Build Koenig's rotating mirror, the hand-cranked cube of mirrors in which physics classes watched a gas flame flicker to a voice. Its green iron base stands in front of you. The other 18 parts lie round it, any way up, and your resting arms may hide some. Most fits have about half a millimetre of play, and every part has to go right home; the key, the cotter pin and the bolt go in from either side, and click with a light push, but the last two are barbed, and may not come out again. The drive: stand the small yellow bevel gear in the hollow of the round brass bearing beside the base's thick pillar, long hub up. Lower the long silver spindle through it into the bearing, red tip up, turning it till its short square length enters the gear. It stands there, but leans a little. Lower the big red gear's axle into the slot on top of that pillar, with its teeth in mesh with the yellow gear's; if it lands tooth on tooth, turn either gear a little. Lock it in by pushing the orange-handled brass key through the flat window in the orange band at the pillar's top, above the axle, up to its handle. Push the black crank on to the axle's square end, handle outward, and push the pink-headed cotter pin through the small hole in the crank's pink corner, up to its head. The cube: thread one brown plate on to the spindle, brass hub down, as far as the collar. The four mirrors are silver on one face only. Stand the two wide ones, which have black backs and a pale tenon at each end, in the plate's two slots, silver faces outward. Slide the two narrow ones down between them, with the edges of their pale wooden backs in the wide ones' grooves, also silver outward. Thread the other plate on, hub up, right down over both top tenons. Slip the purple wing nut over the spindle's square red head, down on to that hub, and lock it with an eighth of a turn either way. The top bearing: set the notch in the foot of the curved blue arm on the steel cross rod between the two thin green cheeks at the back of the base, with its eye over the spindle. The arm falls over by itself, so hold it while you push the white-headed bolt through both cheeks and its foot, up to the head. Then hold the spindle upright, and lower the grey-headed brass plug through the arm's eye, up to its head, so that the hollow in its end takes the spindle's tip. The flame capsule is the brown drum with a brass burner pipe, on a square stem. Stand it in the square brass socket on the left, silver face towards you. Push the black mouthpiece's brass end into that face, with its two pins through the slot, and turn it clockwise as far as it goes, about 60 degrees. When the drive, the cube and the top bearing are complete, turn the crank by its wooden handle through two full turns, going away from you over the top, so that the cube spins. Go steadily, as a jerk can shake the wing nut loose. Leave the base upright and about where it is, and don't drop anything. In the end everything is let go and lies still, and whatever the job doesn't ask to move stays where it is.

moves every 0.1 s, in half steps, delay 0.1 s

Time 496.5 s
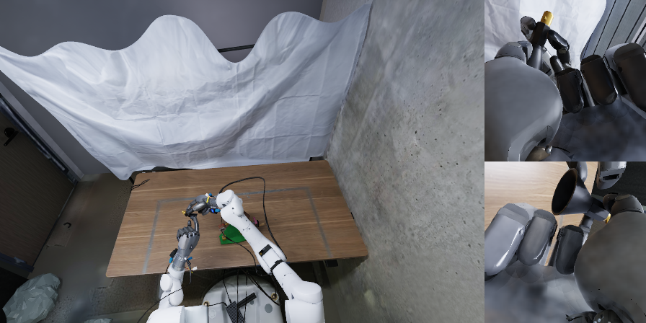C548 R422752392433542439517428432017e524751335 L428753384473490596545411503029e401764246

L496500521
L495498519500500497500
L495500517
L495500517
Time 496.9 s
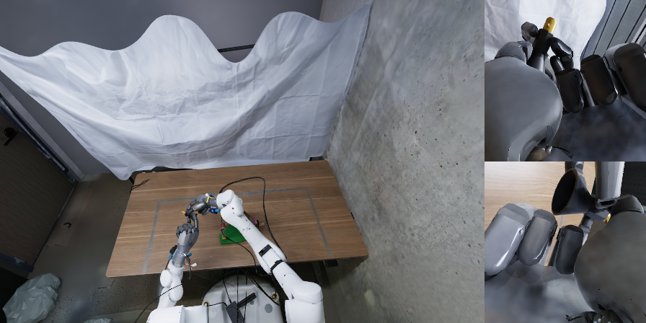C548 R422752392433542439517428432017e524751335 L427753388473489596544410502029e400766249

L495500517
L497498513
L498498510
L495498509
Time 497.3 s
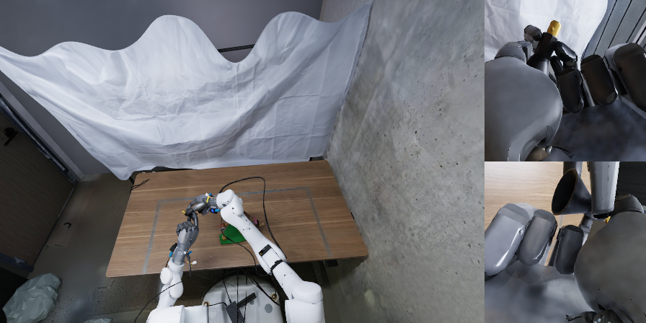C548 R422752392433543439517428432017e524750335 L426753390474490596544410502029e400766251

L495498507500498500470
L495498504500498500470
L497500503500500500486
L497500503500500500486
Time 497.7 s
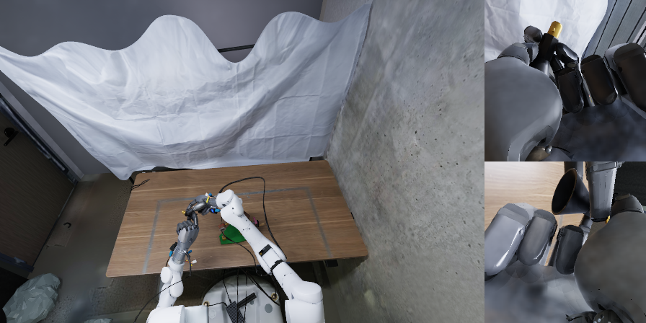C548 R422752392433542439517428432017e524750335 L426753391474489596544410502016e400766252

L497500503500500500486
hold
L496500501
L496500501
L496500501
L496500501
L496500501
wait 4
R500500500500500500515
R500500500500500500515
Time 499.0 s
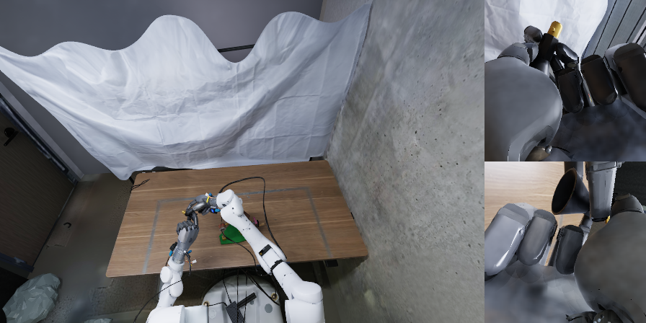C548 R422752392433543439517428432017e524750335 L426753391474489596544410502016e400766252

R500500500500500500513
L506500498
L506500498
L506500498
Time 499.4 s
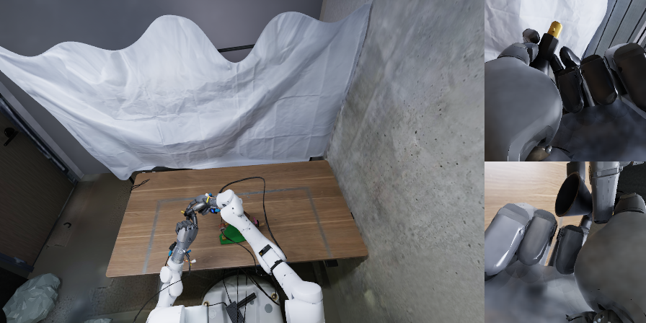C548 R422752392433542439517428432028e524751335 L425753392473489596544410502016e400766253

L504500499
L504500499
L506500498
L506500498
L504500499
L504500499
L504500499
L504500499
L504500499
L504500499
L504500499
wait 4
R505498503
R509494508
R521484519
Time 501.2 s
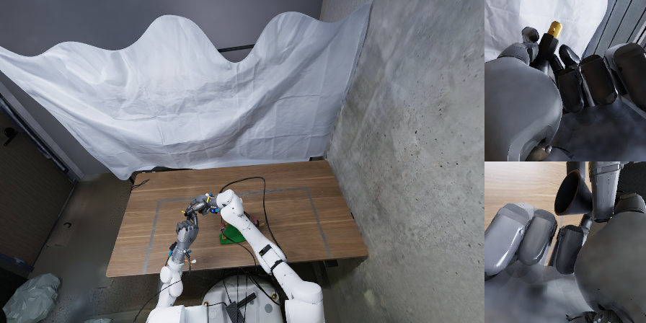C548 R422752392433542439517428432028e525750335 L426753392474489596544410502016e400766252

R528474529
R515458531503500500516 L507506497496502501490
R497446528504500502516 L515512490493506501490
R472438510508498504509 L526520484488512502490
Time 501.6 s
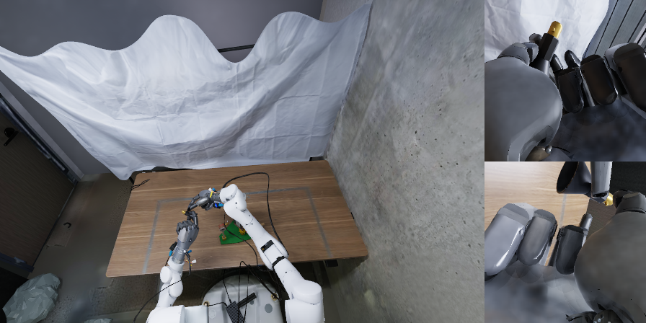C548 R426747397433543439516429432038e526747339 L427753391475491596545411503016e399766252

R456438497509498505500e478464518 L532526482483516501490
R447440489511498504500e474468513 L532526479483516501490
R455440483515500506500 L535528477481518502490
R456438474520502512500 L539534476480522504490
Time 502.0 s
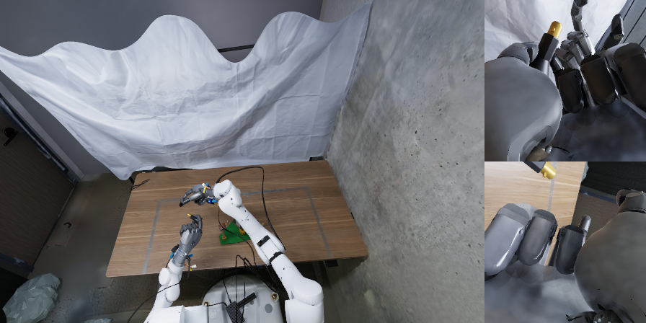C548 R418735397432545442519434427043e522742341 L433758388485501599546411508016e394761249

R464450472517502512500 L534528478483518504490
R486468460520504515500 L538530477480518504490
R506476454525506521500 L547536472476524502490
R507490461515504516500 L532524479484516503490
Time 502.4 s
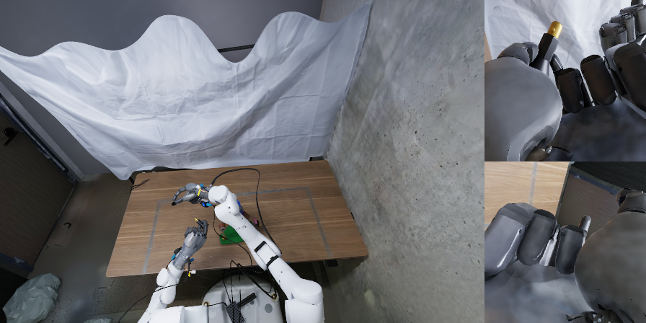C548 R413725393426546451522448418043e519746336 L441764383499515599549414514016e388756247

R528514464511506514500 L529522482485514504490
R548520464518508516500 L538528480481518502490
R547528462514508514500e545576425 L535526479483518501490
R548534467510508512500 L532524482484516503490
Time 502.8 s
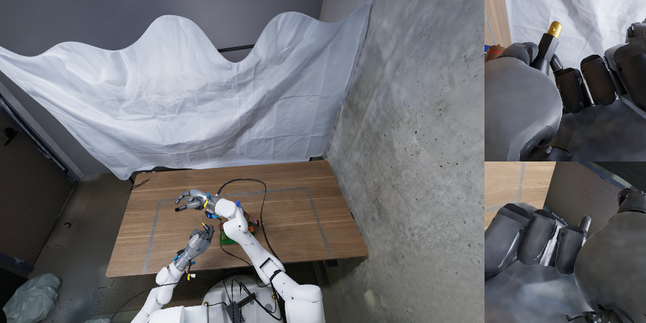C548 R420726386419543461522461411043e524760324 L449770379511527596552416518016e382751248

R556534467510506512500 L532524482483518504490
R563542467510508512500 L535526479483518504490
R540532480505506509500 L521512491491510502490
R539532478503504507500 L522514490490512500490
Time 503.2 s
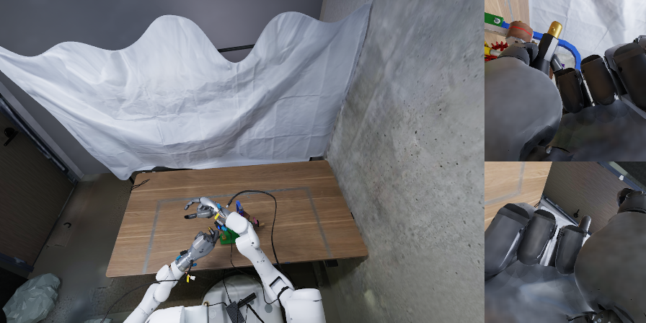C548 R430732381413539468521470407043e533771307 L455775376521538590556420521016e378747251

R551532477508506509500 L533522484483516501490
R559542478508508509500 L536526481481518502490
R559546478505506509500 L539526481481520502490
R562546478505506509500 L540528480481520502490
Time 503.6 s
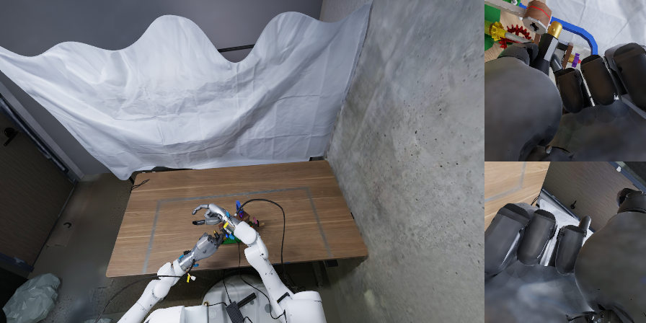C548 R439737377410534473519476405043e540777292 L462779372530548582559423524016e376745254

R555542481505508506500e552508422 L536524484484518503490
R556544480505508506500e552502424 L528520493487514503490
R559544478506506508500 L520518502488512502490
R560550479503506507500 L517516505488512502490
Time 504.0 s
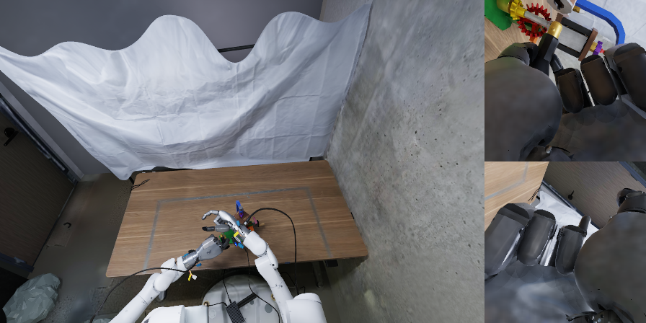C548 R450744373407530479516483403043e549778276 L468784369538557572563426525016e374745261

R562554481502506506500 L509510514493508501490
R562552481504506505500 L500504523
R563554482504506505500 L496502527497500500490
R563554482502506506500 L496500521
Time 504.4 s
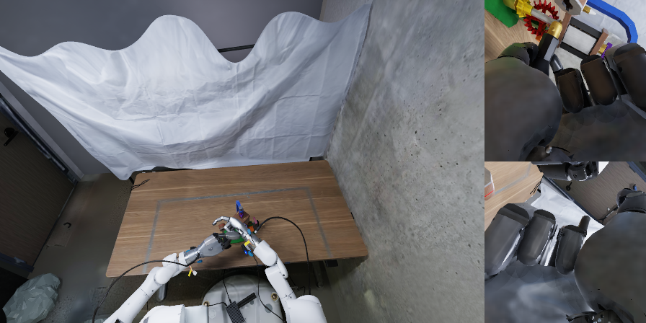C548 R461752369405526484514488402043e556776263 L470786371541561568565428525016e375746266

R563554482502506506500 L495498517
R560552482503506507500 L496500514
R561552484502506506500e535480467 L496500508
R563554482502506506500e534482472 L498498504
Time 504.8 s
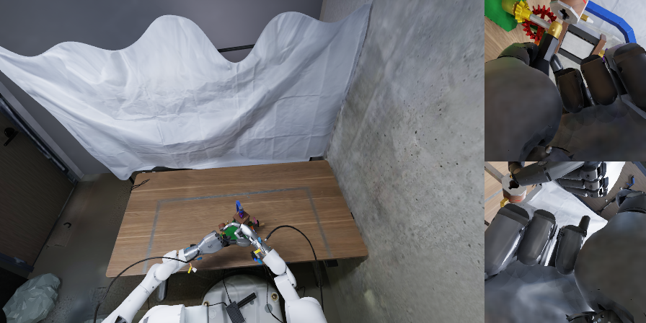C548 R473760366403520488510492401043e562772254 L469787374541561567565428526016e375747268

R562554481504506505500
R538538487
R538536490501502502500
R550536488504502505500
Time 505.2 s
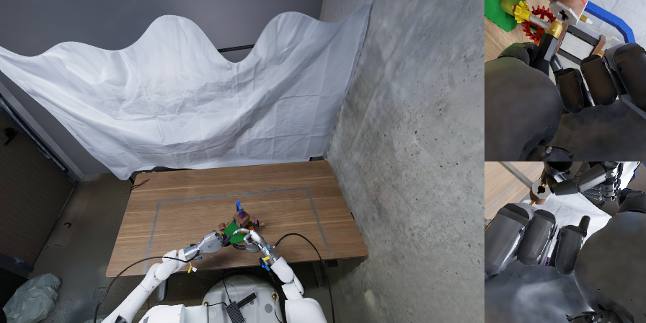C548 R483768363402517492507495400043e566770249 L469786374541561567565428526016e375747268

R561552486501504504500
R540538488
R532532489501502502500
R534526488
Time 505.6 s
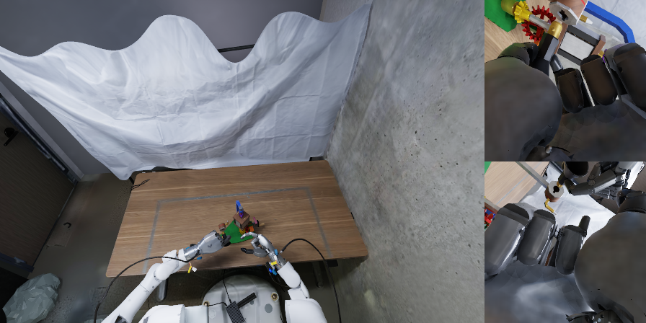C548 R493774361401514494505497400043e568769249 L469786374541561567565428526016e375747268

R535532492501502502500
R528524493
R521520494501502502500
R517514496
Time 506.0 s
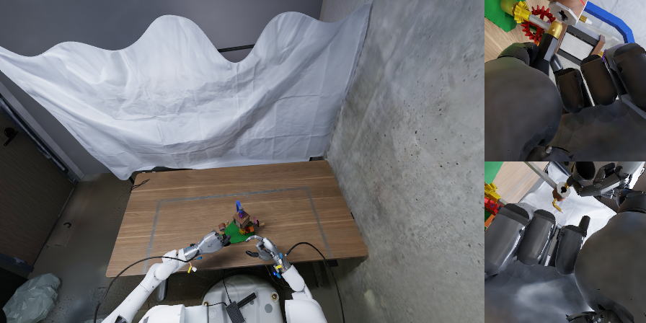C548 R499779359401513496504498400043e569768249 L469786374541561567565428526016e375747268

R514512499
R512508498
R512508498
R512508498501500502500
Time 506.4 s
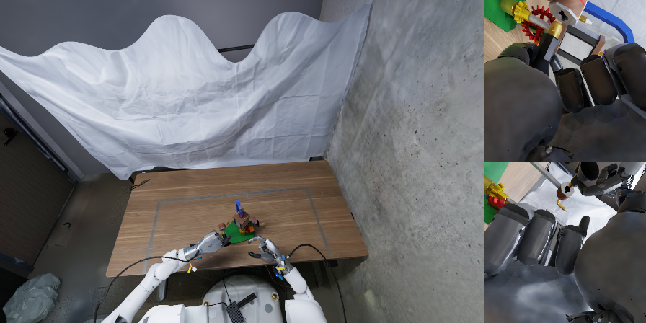C548 R502781359401512497503499400043e569768249 L469786374541561567565428526016e375747268

R512508498
R507508497
R503504497
hold
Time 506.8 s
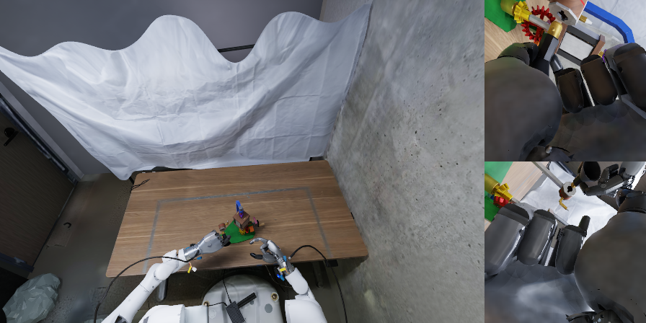C548 R503783358401511497503499400043e570768250 L469786374541561567565428526016e375747268

hold
hold
L501502504503502503490
L501502507504504505490
L500502510
